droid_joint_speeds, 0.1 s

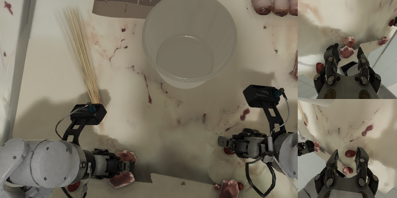R joints -83 -56 69 -109 -30 18 65, 346 -128 28, 24 52 -82, 14 -86 -50, 54. L joints 85 -54 -61 -114 25 29 -62, 276 107 25, 11 -50 -86, -1 -87 50, 53. Camera 187 36 995, 24 2 -97, 8 -100 0

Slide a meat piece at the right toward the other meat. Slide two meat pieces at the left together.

[0.09, -0.25, -0.32, -0.04, -0.27, 0.29, -0.04, 0.56, -0.11, -0.20, 0.21, 0.03, 0.16, 0.17, 0.01, 0.56]
